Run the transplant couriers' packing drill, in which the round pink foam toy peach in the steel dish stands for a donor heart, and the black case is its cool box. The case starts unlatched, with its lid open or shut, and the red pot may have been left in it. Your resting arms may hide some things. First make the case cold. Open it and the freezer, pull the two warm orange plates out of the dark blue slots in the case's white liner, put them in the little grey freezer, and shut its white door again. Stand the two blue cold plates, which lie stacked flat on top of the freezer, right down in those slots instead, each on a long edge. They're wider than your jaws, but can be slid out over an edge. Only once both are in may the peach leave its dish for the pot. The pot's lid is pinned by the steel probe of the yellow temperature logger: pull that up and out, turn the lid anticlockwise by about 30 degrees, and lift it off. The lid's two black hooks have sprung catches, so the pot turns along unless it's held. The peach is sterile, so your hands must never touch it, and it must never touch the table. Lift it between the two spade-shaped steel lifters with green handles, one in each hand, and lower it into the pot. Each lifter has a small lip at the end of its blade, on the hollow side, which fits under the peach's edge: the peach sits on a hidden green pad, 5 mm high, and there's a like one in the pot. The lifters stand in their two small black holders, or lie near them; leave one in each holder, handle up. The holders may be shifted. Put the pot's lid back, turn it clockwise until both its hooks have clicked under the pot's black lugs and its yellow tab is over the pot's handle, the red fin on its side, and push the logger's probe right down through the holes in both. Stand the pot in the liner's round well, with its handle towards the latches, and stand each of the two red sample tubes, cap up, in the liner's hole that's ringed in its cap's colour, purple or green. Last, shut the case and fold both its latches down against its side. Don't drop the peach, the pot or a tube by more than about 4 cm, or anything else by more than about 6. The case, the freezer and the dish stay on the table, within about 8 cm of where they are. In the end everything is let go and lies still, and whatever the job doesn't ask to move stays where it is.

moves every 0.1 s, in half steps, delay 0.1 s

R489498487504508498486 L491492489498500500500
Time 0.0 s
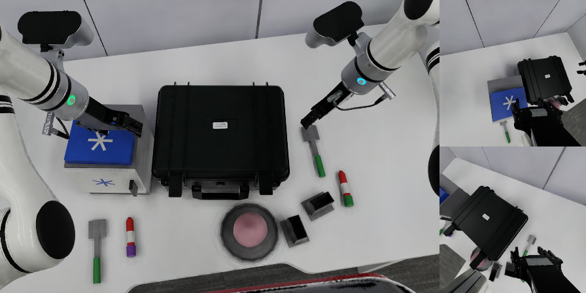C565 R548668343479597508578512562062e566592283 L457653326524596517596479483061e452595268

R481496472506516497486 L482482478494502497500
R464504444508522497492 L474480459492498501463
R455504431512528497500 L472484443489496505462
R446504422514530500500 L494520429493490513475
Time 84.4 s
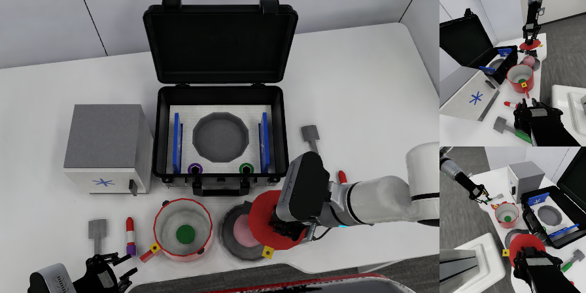C565 R529677295460590515533499594028e607574277 L457690274552569551543531415023e415602189

R641526514498510500490 L475510485530534554500
R639526517500508500490 L475510487530538556500
R630520528504508500490 L477510487526538555500
R621514552506510501490e557536404 L477508489524538557500e530498469
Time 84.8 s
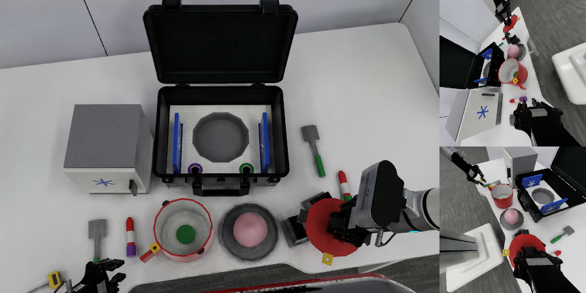C565 R557684294461591514532500595028e618566268 L452692272537574555500560420023e418600183

R624528526498510504490e560578374 L477508487522540557500e542504466
R648558470484512502490e538582390 L479506490520540557500
R642568455482512502490e512570427 L477506491518540556500
R597554474490510501490 L479506492514540558500
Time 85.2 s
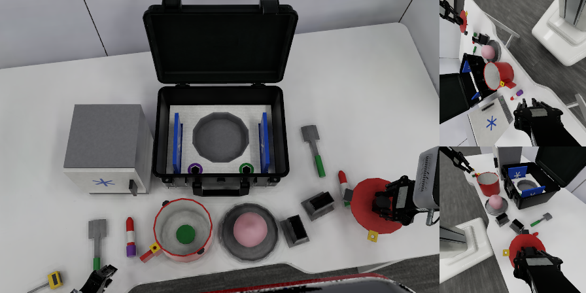C565 R582688303462591517534496594028e625575253 L447694270522578559451561437023e425600177

R566542489494506501490 L481508492510540557500
R533542496 L479508492508540557500
R510548497 L479508490506540559500
R490536497 L483506490502538555500
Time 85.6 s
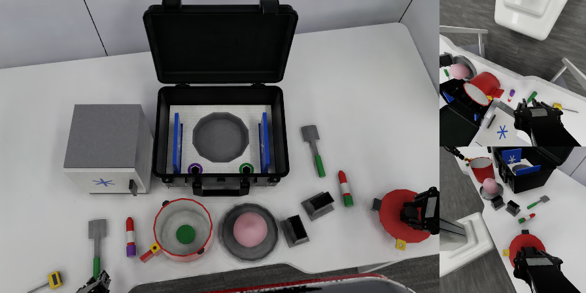C565 R596698301463592516537499593028e623584250 L442696268505580560413533463023e436601173

R490524503 L485504492501534548500
R492512501 L489504495500526536500
R494502501 L494504495499518524500
R496500502500500500519 L498502498499508512500
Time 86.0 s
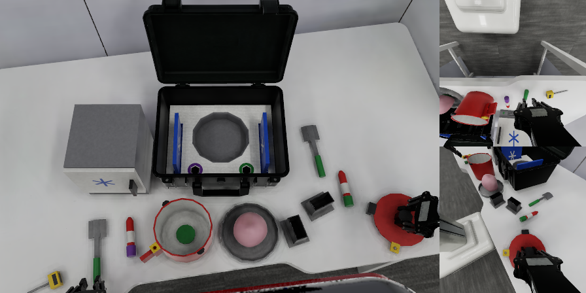C565 R596702301462591515537500593028e620589251 L439696267494579561401503485023e445602171

R496500502500500500519
R498500502500500500516
hold
hold
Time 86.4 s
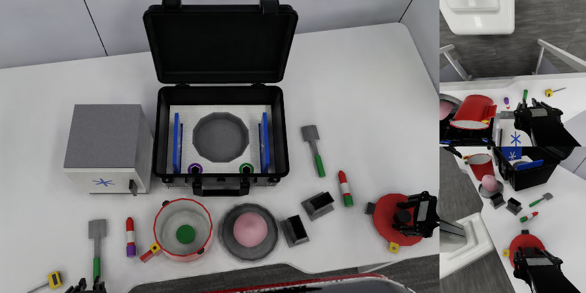C565 R595702301462591515537500593045e620588251 L438697267492579561401500487023e446602171

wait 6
R508482497
R515464494
R508454503513478491481
R490452515524456485481
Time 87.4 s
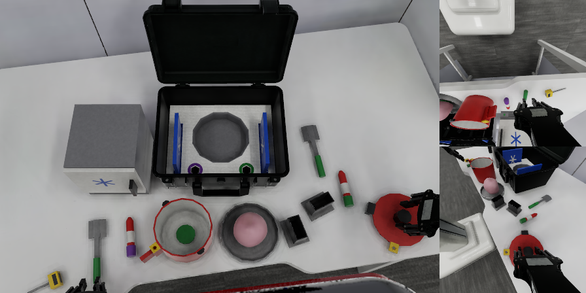C565 R595697301462591516534498594042e622585250 L438697267492579561401500487023e447602171

R471466523532442479488
R464480530537438474500
R456488533539436474500
R455488543543436475500e499496506
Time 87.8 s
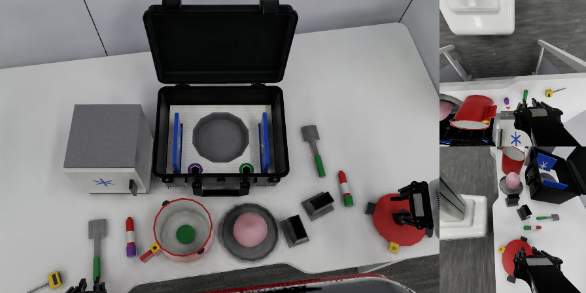C565 R589692304469592522491474596027e625578250 L438697267492579561401500487023e447602171

R453494539545440473500e497504506
R450502531545442471500
R446500534548440467500
R446506530550442463500
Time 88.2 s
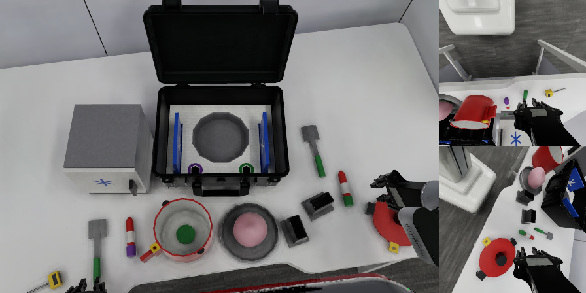C565 R580691314475588540447453571027e624582248 L438697267492579561401500487023e447602171

R449520508545446459500
R447520506543452458500
R444516514539454456500
R444520512535456454500
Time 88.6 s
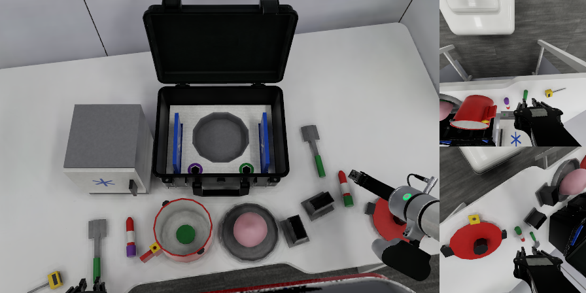C565 R571692319482578561412460525027e615600234 L438697267492579561401500487023e447602171

R448518516531458453500
R446520512525460454500
R457516509516472466500
R469512507511480475500
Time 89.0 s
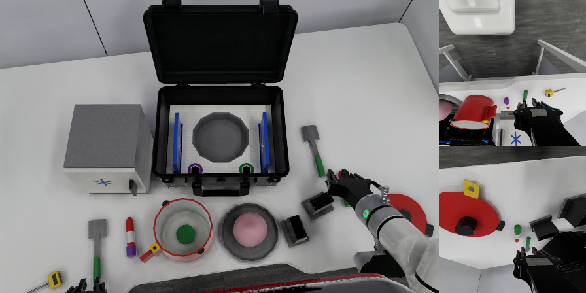C565 R562696323487569572401491490027e603611228 L438697267492579561401500487023e447602171

R485506504506490487500
R494502501
hold
hold
